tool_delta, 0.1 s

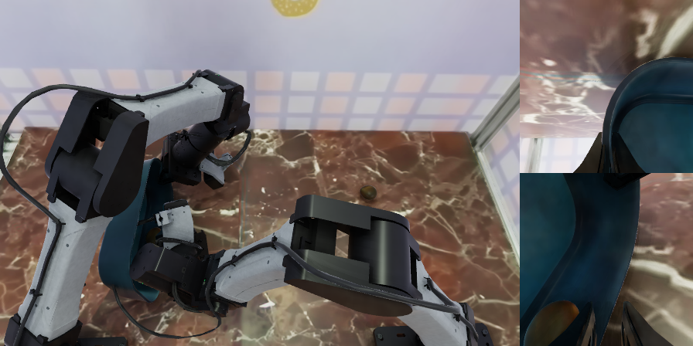R -159 677 305, -39 49 78, 92 14 38, 20. L -178 635 400, -61 79 -10, 13 -2 -99, 5. Camera 697, 2 84 55, 100 -3 0

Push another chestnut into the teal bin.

R503503500498502502501 L498502500501500495495
